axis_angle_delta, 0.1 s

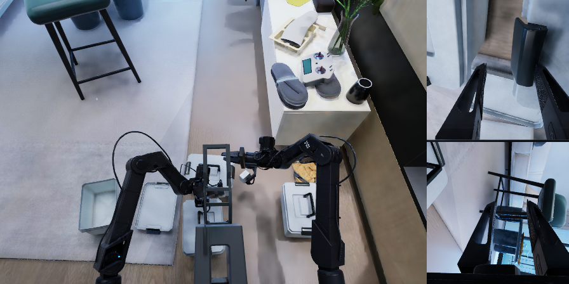R 399 -45 334, 21 96 -17, 4 16 99, 31. L 294 67 167, 22 2 -97, -97 -3 -23, 42. Camera -119 7 1291, 53 0 -85, -3 -100 -2

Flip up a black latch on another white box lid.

right position: 0.0 0.0 0.0; rotation: -0.87 -0.47 -0.19 0.1; gripper: 3.1
left position: 0.1 0.1 -0.3; rotation: 0.30 0.76 0.57 0.1; gripper: 4.3
